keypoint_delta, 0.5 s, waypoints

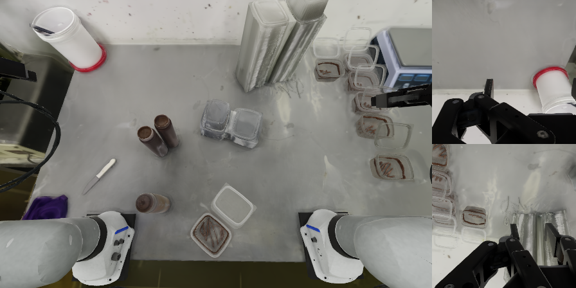R 375 336 230, 4 88 47, -99 10 -10, 35. L -447 317 275, -1 89 46, -100 -1 -1, 87. Camera 717, 0 94 35, 100 0 0

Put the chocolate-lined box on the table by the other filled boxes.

R448522460509499501502506492 L500500500496500500504500500
